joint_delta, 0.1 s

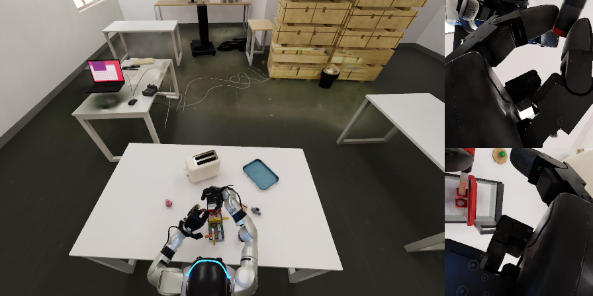R joints -67 -20 38 29 -1 29 52, 336 40 187, -54 43 -72, 73 66 -16, 88, tips -2 31 132, -4 134 128, -40 44 61. L joints -5 34 -25 -11 93 -2 39, 330 69 137, 90 -21 -39, -6 81 -58, 14, tips -1 -77 129, -1 -95 131, -41 -42 56. Camera -64 -54 1088, 67 3 -74, 4 -100 0

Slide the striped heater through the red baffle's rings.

R500500500500500500500506t500501500i500500500 L499491492513510506505486i500500500
